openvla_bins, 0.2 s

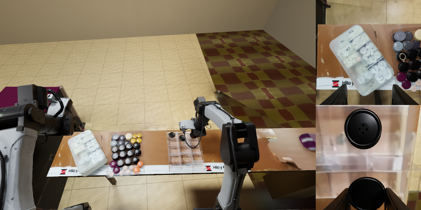R 202 166 874, -13 64 76, -3 -77 64, 35. L -343 86 594, -4 23 97, 100 0 4, 43. Camera 815, 1 -65 -76

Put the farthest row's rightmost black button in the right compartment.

128 131 130 127 128 128 85 128 128 128 128 128 128 110
